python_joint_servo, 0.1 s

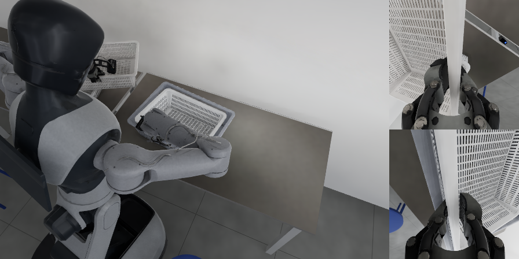R joints -3 -49 -18 -123 -44 0 68, 334 -81 134, 33 14 -93, 94 6 34, 15. L joints 16 -5 -14 -129 28 -3 -76, 349 365 243, 31 16 -94, -71 -61 -35, 6. Camera -165 -615 1215, 46 34 -82, 59 -81 0
right.servo_j([-0.060, -0.851, -0.309, -2.154, -0.770, -0.006, 1.189])
right.gripper.move(0.015)
left.servo_j([0.271, -0.081, -0.251, -2.254, 0.483, -0.056, -1.322])
left.gripper.move(0.006)

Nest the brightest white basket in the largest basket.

right.servo_j([-0.059, -0.850, -0.310, -2.159, -0.770, -0.003, 1.191])
right.gripper.move(0.022)
left.gripper.move(0.000)
